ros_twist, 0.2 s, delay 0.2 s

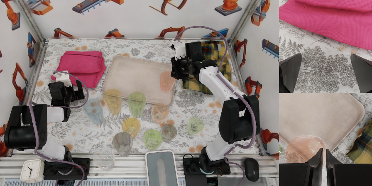R 401 -176 147, 56 40 -73, 47 -88 -12, 5. L 369 338 44, 88 12 -46, 13 -99 0, 95. Camera -166 -4 960, 49 -1 -87, 0 -100 1

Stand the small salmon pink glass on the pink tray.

right_twist: {linear: {x: 0.136, y: 0.062, z: -0.003}, angular: {x: 0.00, y: -0.01, z: -0.08}}
right_gripper: {position: 0.000}
left_twist: {linear: {x: 0.000, y: 0.000, z: 0.000}, angular: {x: 0.00, y: 0.00, z: 0.00}}
left_gripper: {position: 0.095}
